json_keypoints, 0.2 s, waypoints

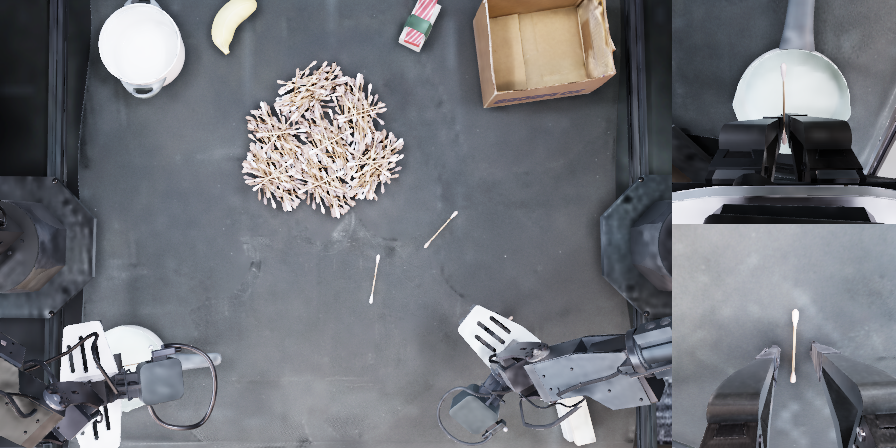R -131 -218 13, 1 0 -100, 63 78 1, 22. L -165 312 75, 2 2 -100, -99 -16 -2, 0. Camera -9 7 858, 5 1 -100, 0 -100 -1
{"right": {"points": [-132.7, -217.5, 132.6, -144.4, -234.2, 12.5, -117.8, -201.5, 12.7]}, "left": {"points": [-166.7, 309.8, 194.6, -174.7, 310.1, 74.4, -154.5, 313.4, 74.8]}}

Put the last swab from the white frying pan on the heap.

{"right": {"points": [-132.2, -216.9, 133.4, -144.5, -233.8, 13.4, -117.5, -200.9, 13.5]}, "left": {"points": [-115.3, 270.6, 204.6, -124.2, 268.7, 84.6, -105.1, 274.6, 84.7]}}
